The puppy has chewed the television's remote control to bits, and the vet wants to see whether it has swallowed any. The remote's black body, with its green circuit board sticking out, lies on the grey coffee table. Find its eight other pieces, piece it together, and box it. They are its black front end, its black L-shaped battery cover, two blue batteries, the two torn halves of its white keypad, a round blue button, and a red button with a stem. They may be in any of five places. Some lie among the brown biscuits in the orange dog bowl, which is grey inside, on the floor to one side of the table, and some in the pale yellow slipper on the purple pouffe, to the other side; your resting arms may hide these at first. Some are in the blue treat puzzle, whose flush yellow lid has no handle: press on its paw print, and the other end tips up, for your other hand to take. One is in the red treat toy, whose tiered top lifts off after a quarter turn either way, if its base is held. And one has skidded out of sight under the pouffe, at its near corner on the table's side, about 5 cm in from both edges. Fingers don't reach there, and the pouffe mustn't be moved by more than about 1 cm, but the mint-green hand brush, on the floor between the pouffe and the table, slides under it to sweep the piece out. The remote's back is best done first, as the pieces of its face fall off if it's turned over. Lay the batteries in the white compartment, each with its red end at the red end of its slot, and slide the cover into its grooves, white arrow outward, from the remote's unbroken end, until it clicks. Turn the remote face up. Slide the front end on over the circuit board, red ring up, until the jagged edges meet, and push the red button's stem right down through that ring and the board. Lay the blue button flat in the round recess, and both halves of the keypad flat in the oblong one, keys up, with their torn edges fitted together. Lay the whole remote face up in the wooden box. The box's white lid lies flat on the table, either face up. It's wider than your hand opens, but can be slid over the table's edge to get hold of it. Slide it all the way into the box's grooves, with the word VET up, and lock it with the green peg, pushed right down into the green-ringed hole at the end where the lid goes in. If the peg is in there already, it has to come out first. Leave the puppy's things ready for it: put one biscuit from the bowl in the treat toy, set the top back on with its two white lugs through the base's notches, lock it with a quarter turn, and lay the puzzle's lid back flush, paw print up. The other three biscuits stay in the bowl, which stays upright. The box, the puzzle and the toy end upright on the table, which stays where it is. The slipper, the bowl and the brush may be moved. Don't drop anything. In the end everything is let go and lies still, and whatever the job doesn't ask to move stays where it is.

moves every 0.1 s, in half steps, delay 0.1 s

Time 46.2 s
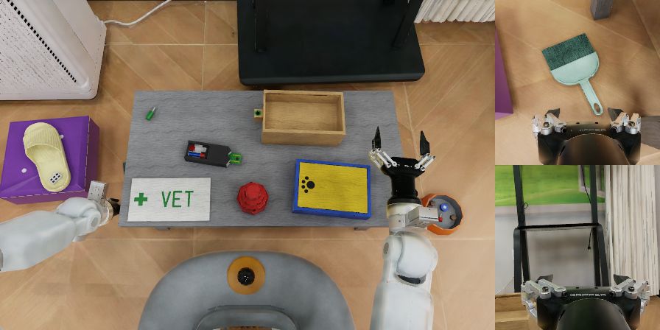C570 R596688342509498600599504491102e566689180 L407789319512592536597497476084e381640250

L495508515503510500500e507514499
L501510510501510499500
L498508510503510500500
L500508508503510500500
L498510504501510501500
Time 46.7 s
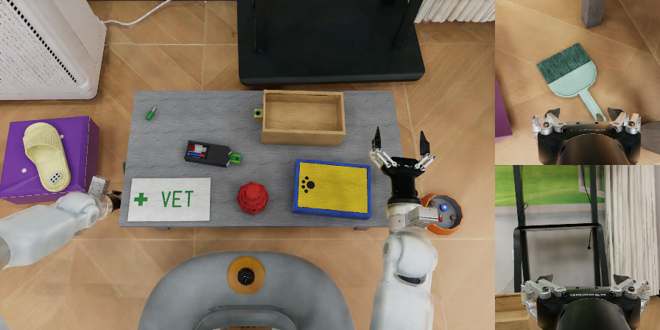C570 R596688342509498600599504491102e566689180 L408790325516591538594498466084e383643251

L498510507501508501500
L500508503500506500500
L497506497
L493504493
L496504493
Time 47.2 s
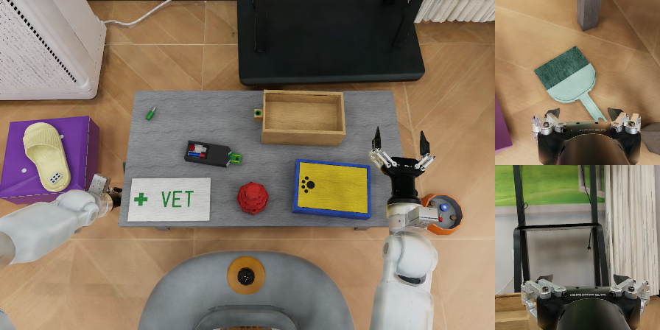C570 R596688342509498600599504491102e566689180 L408791327518590539592498462084e385644253

L496504493
L497504494
L499502496
hold
hold
